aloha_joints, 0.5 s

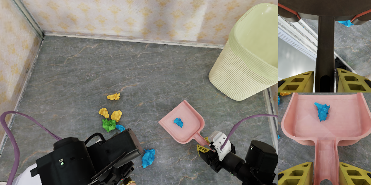R joints -6 53 24 -23 -39 -37, 242 -219 96, 54 58 -61, 72 -69 -2, 25. L joints -53 86 90 -83 16 -110, 114 38 217, -13 -30 -95, 80 -59 7, 23. Camera 142 -1 757, 39 4 -92, 9 -100 0
[-0.931, 1.494, 1.567, -1.447, 0.272, -1.915, 0.25, -0.107, 0.920, 0.418, -0.398, -0.679, -0.654, 0.27]

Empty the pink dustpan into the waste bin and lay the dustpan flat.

[-0.940, 1.492, 1.565, -1.483, 0.230, -1.940, 0.00, -0.113, 0.922, 0.422, -0.395, -0.692, -0.660, 0.00]
